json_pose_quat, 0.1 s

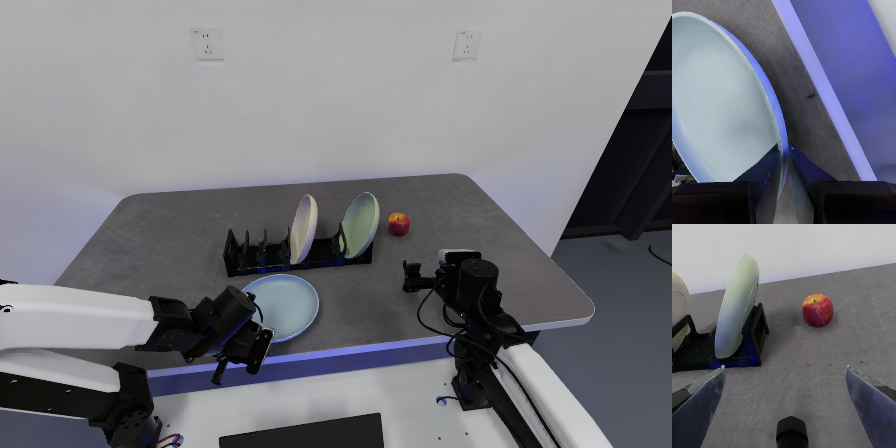R 235 -271 128, 97 13 -22, 9 -98 -19, 88. L 158 119 38, 53 -29 -80, -67 44 -60, 5. Camera -283 5 627, 81 -11 -58, -14 -99 0
{"right": {"position": [0.235, -0.271, 0.128], "rotation": [0.103, -0.779, 0.024, -0.618], "gripper": 0.088}, "left": {"position": [0.158, 0.119, 0.038], "rotation": [0.171, -0.456, 0.831, -0.269], "gripper": 0.005}}

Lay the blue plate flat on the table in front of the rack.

{"left": {"position": [0.158, 0.121, 0.028], "rotation": [0.173, -0.456, 0.831, -0.268], "gripper": 0.000}}
